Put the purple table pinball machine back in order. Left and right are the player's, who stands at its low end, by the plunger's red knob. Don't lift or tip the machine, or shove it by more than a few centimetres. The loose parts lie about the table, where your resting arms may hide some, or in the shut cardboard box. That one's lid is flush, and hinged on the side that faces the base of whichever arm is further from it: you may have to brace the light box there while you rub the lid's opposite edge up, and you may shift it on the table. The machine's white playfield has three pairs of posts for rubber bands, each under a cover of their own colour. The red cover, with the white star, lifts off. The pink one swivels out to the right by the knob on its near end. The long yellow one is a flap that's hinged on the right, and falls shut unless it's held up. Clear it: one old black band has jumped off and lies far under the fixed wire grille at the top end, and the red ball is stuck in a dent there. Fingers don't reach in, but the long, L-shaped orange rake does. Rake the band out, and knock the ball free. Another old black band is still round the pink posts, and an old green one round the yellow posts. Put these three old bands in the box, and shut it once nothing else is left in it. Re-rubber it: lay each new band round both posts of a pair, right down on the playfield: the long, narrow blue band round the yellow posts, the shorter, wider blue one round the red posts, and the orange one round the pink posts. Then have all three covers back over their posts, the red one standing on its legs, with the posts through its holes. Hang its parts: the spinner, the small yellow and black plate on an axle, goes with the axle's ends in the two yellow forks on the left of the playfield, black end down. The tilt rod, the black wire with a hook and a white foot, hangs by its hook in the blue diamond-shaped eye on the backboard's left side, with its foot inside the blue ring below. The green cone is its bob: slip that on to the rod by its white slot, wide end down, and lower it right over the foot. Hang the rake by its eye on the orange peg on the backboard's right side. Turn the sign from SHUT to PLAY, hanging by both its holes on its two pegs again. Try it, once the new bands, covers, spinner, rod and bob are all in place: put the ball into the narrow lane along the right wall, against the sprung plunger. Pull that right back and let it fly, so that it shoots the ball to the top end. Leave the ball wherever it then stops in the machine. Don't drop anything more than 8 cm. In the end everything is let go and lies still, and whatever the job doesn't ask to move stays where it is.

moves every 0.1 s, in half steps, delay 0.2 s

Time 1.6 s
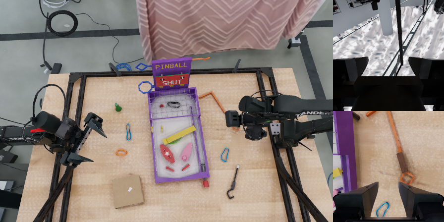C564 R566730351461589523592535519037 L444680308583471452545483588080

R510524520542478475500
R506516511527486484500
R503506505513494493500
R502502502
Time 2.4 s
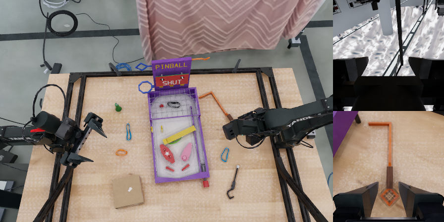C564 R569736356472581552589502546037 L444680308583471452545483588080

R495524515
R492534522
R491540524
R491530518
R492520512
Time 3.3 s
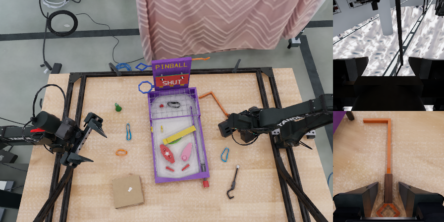C564 R567744362472581552589502546037 L444680308583471452545483588080

hold
R500500498500502500464
R500500498500502500464
R498500500500500500477
R498500500500500500487
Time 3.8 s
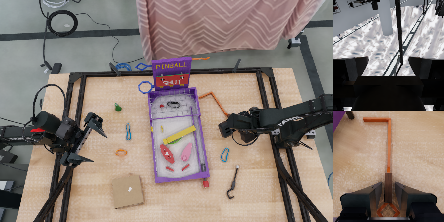C564 R567745361472581552589501546019 L444680308583471452545483588080

R500500500500500500487
R500500500500500500487
hold
hold
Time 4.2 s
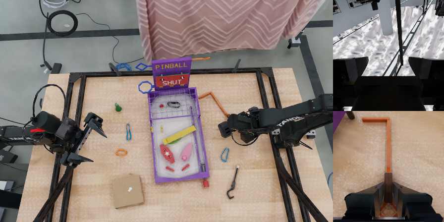C564 R566745361472581552589501546014 L444680308583471452545483588080

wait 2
R500480500
R502460500
R500428498
R499406496500504500490
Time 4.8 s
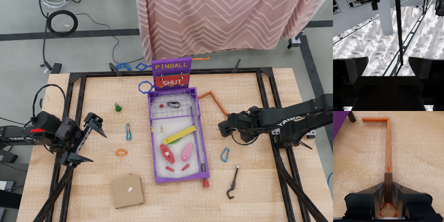C564 R566742361472581552589501545014 L444680308583471452545483588080

R483410479498516500490
R470426463494526499490
R449430441490540500490
R438426427487550498490
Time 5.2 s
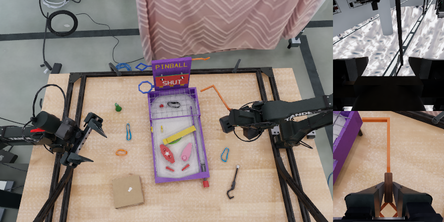C564 R564726359476582552592501540014 L444680308583471452545483588080

R430434418489542498490
R433448420491530498490
R426476415495502497490
R423494414497484496490
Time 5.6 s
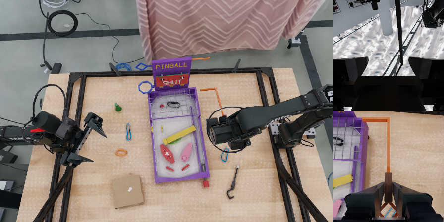C564 R552713344492585552599502512014 L444680308583471452545483588080

R417510411498466498490
R414516409498458498490
R430528426500464498490
R448534443500474498490
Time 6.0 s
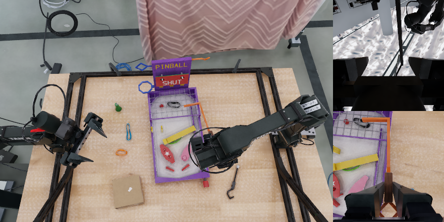C564 R536712326488586549597500525014 L444680308583471452545483588080

R472538471500488500490
R487536488
R498522498
R498508500
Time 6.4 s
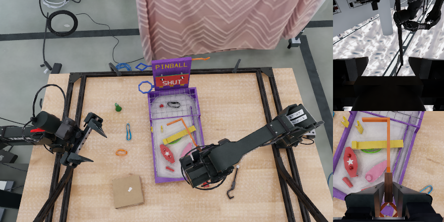C564 R527719317481587546592499540014 L444680308583471452545483588080

hold
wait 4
R500512508497500496490
R498524519497500495490
R498530531502500498490
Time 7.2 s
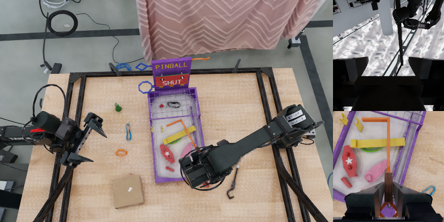C564 R527721317481587546592499540014 L444680308583471452545483588080

R497528537506500501490
R499526547511500504490
R499522555516500507490
R498516560513500505490
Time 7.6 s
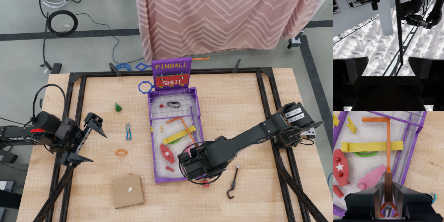C564 R526727323482586548592497539014 L444680308583471452545483588080

R498508560509500504490
R498506560507500503490
R496506560509500504490
R496506560509500504490
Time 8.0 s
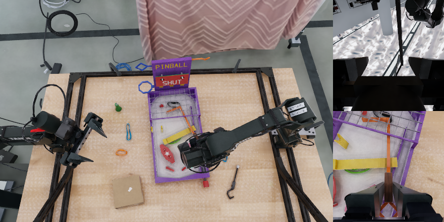C564 R526730335479582554592498539014 L444680308583471452545483588080

R498506562509500502490
R498504551
R498504541
R498500521491500498490
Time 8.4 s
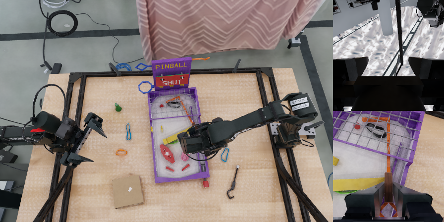C564 R525731347478578558592497539014 L444680308583471452545483588080

R500496508485500495490
R498494502485500495490
R498494502487500495490
R499492486489500496490
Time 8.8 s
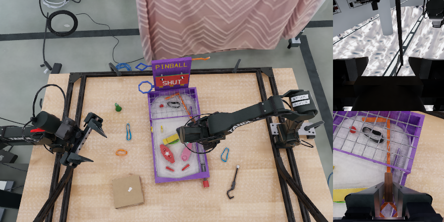C564 R525731351479582553592498539014 L444680308583471452545483588080

R501492473491500496490
R502490461491500496490
R501488453487500497490
R502486451487500495490
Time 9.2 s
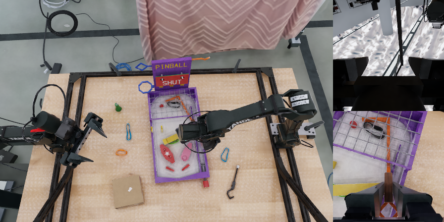C564 R525729348482586548592497540014 L444680308583471452545483588080

R500486449487500495490
R500484451484502493490
R501484453484502493490
R499480453482500493490
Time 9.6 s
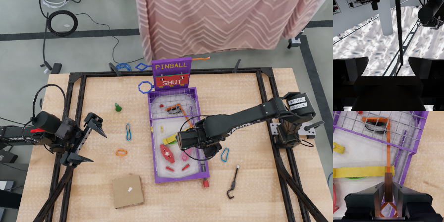C564 R525727338486591540592497540014 L444680308583471452545483588080

R499480455482498491490
R499478464480500492490
R498476470480500490490
R496476480480500492490
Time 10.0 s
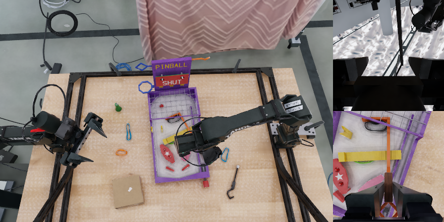C564 R525723329490595528592497540014 L444680308583471452545483588080

R498476488482500491490
R496482493484500493490
R497484495485500495490
R503498495498500498490
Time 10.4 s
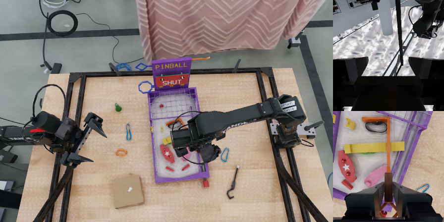C564 R524718325496599516592497539014 L444680308583471452545483588080

R503508493509500504490
R506518491520500506490
R504520491520500510490
R506520491522500510490
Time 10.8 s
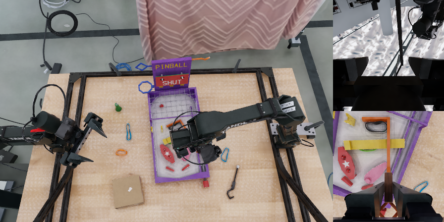C564 R524718324497599516592497540014 L444680308583471452545483588080

R508520490522500510490
R511520492525502511490
R514522491525502511490
R508522498523500512490
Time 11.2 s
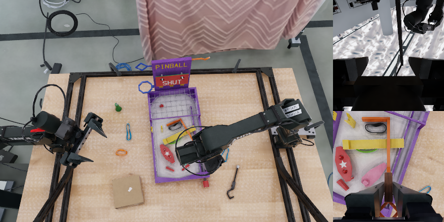C564 R526722322490594532592496540014 L444680308583471452545483588080

R499522506520500510490
R483522528520500508490
R472522542520500508490
R466516554516500507490
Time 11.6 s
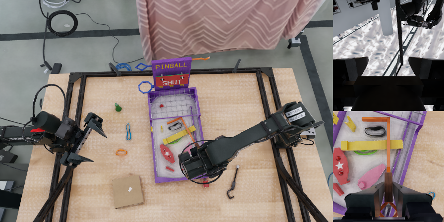C564 R526726322483587546592497539014 L444680308583471452545483588080

R466512554511500506490
R464508554509500504490
R466508554509500504490
R466508554509500504490
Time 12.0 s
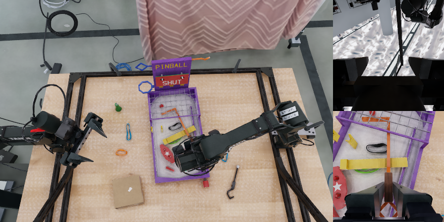C564 R520730333479581554592498539014 L444680308583471452545483588080

R464508554509500504490
R473506540502500500490
R482502524493500497490
R492500510487500497490
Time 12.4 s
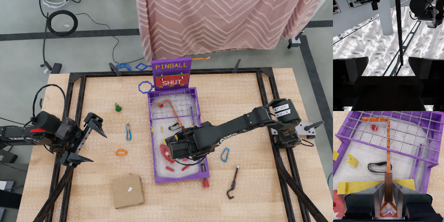C564 R513731343477578559592498539014 L444680308583471452545483588080

R497502505487500495490
R506500489489500494490
R513498473493500495490
R513492465493500497490
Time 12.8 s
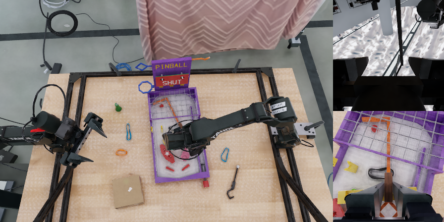C564 R512732345480582553592497539014 L444680308583471452545483588080

R511488465491500498490
R511482465489500496490
R513480463489500496490
R522484457494500499490
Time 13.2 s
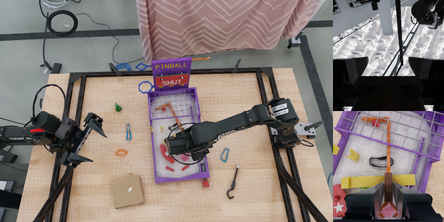C564 R514730339482586548592497539014 L444680308583471452545483588080

R531492453500500500490
R535494452
R536494454
R536494454498500498490
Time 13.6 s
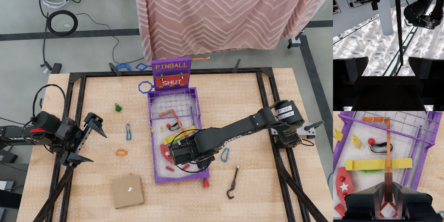C564 R518728331483587546592498540014 L444680308583471452545483588080

R536494454495500497490
R527478464
R517464472
R509462482
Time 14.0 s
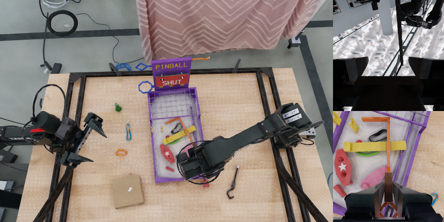C564 R525726321483588545592497540014 L444680308583471452545483588080

R505466487
R505482495
R502494500
hold
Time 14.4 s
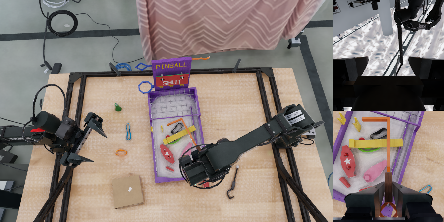C564 R527719317484588545592497540014 L444680308583471452545483588080

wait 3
R510486508495512503490
R520472518491522506490
R539446541482546512490
R555428560477562517490
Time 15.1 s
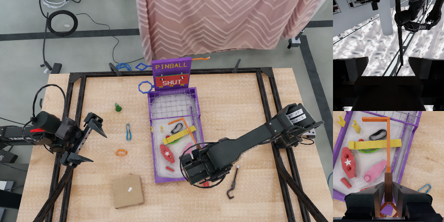C564 R528717318484589544594499535014 L444680308583471452545483588080

R552430585462572526490
R543446601454570534490
R529468612445562542490
R521478612444556546490
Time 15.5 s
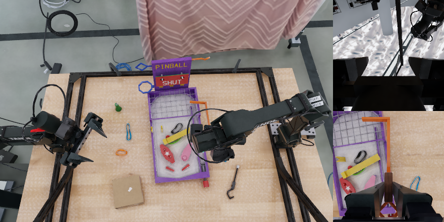C564 R538704332488594531598515491014 L444680308583471452545483588080

R515480615444554546490
R515480615444554546490
R515478615444554548490
R516478619444554548490
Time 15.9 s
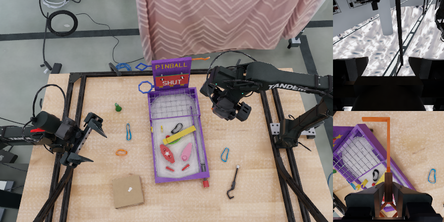C564 R542699356466594503577530444014 L444680308583471452545483588080

R516476617444554546490
R516478619444554546490
R513480604451548541490
R510482588460540535490
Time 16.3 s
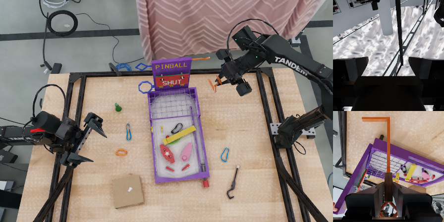C564 R545695380435575489538520410014 L444680308583471452545483588080

R486486554474526524490
R463492530484514513490
R456496507495504505490
R463496499
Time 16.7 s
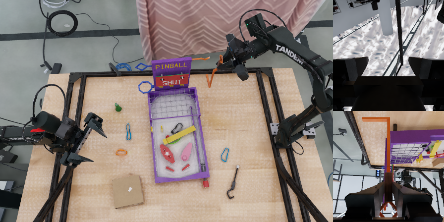C564 R545693395419558491512501401014 L444680308583471452545483588080

R479498498
R492500502
hold
hold
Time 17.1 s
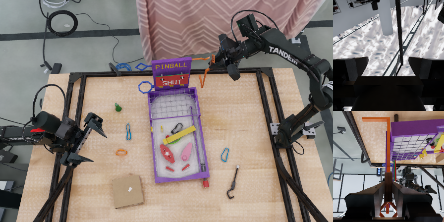C564 R539692395418556491510500401014 L444680308583471452545483588080

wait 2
R489498496500498498490
R478498494499496496490
R471500496
R469504498
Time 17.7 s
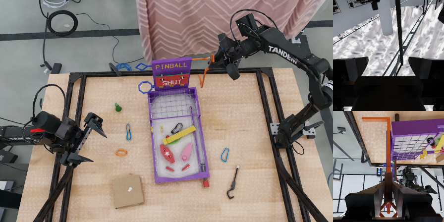C564 R537692395418557491511500401014 L444680308583471452545483588080

R475510499
R482512500
R490516500
R496518499
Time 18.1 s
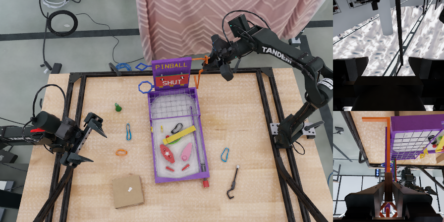C564 R532693395419558490513500401014 L444680308583471452545483588080

R500510500
R500506500
hold
hold
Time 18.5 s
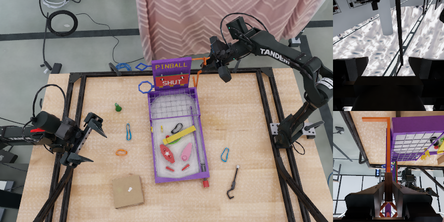C564 R531695395419557490512500401014 L444680308583471452545483588080

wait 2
R500502498498498500521 L501508496498500511460
R502502500498498500521 L503516493498500521460
R521502502500500500517 L503532485495502544460
R540498504 L506546480492502563460
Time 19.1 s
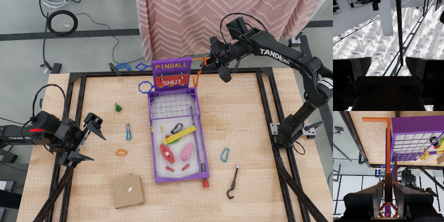C564 R531696394419558489513499401024 L444680307584474452546486588057

R557502501 L505558473493500575464
R567504497500496500500 L506564470493496577481
R534514469498492500500 L501570465499488576500
R499524443496488503500 L499572465507480574500
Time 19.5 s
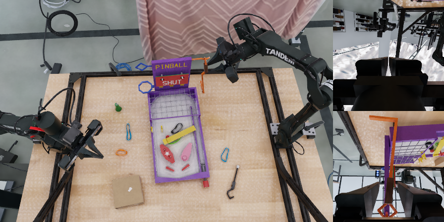C564 R539697395419558489512499401034 L445690303587510452547511587000

R469536410493482504500 L496576460514476571500
R458544394493478504500 L496578458518474568500
R446544386494482501500 L491578457522474567500
R442540387496488501500 L491578457522472567500
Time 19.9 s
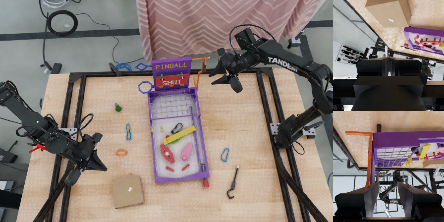C564 R539703381420556479522496403034 L445705295576555465525526593000

R433532389500494498500 L491578455520474567500
R427528392501500496500 L489574455520474567500
R424524395503504495500 L488568460519476563500
R424524395503504495500 L491560465517478556500
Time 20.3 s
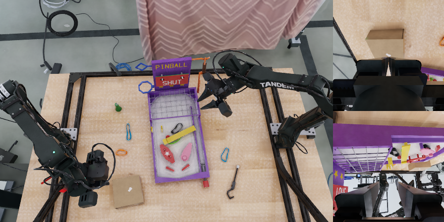C564 R527711358423557472530494405034 L443721286544589488496515599000

R424524395503504495500 L495542476511486536500
R421524394503504495500 L495526485507492523500
R421524394501504496500 L497512495504496511500
R421524394503504493500 L500504498
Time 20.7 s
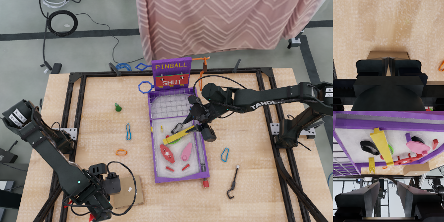C564 R512717336425561476527496404034 L441732280513599501481502598000

R422524396503506493500
R420522396503504495500
R422524396503504495500
R422524396503504493500
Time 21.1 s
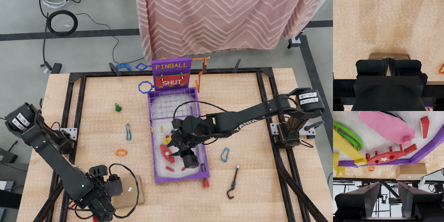C564 R496723315427565480524497403034 L441733279510600502480500598000

R427522403503504493500
R431518410501504496500
R451510439502504498500
R467506460
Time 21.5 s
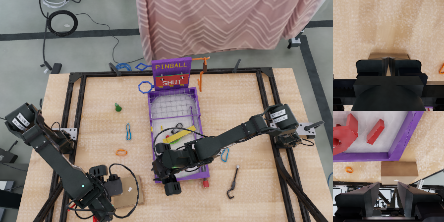C564 R482729294430569483522499402034 L441733279510600502480500598000

R485502485
R493500495
hold
hold
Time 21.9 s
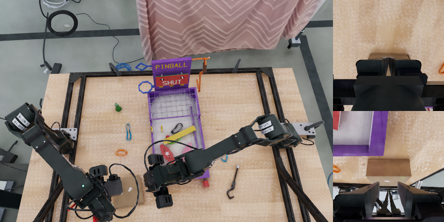C564 R476730287430570485521500402034 L441733279510600502480500598000

hold
hold
hold
hold
hold
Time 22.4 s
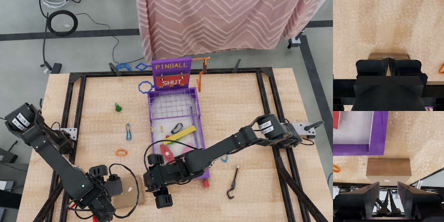C564 R476730287430570485521500402034 L441733279510600502480500598000

hold
R500500502500500500467 L504516499
R502500500500500500467 L506532501
R494520499500500500480 L506538501
R487536497 L508534500
R485544497 L504520501
